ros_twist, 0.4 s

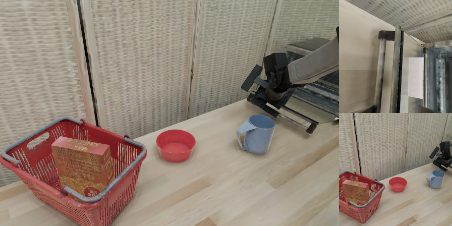R 436 -308 64, 46 -61 -64, 4 -70 71, 74. Camera 4 465 497, 72 -47 -51, -55 -84 1

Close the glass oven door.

twist: {linear: {x: 0.001, y: -0.021, z: 0.084}, angular: {x: -0.14, y: -0.04, z: 0.06}}
gripper: {position: 0.074}
